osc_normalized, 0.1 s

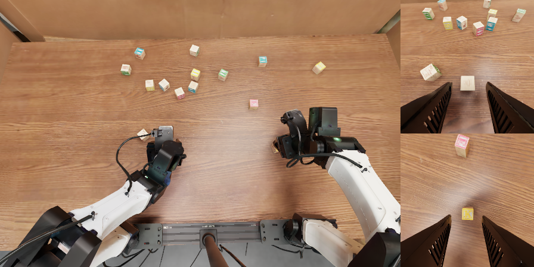R 273 -246 84, 37 14 -92, 28 -96 -3, 55. L 289 134 59, 75 0 -67, 0 -100 0, 55. Camera 66 33 790, 32 -1 -95, -3 -100 0

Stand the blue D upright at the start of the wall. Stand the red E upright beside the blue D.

[-0.002, 0.001, 0.004, -0.027, 0.104, 0.002, -0.19, 0.040, 0.014, 0.040, 0.007, 0.007, -0.061, -0.31]
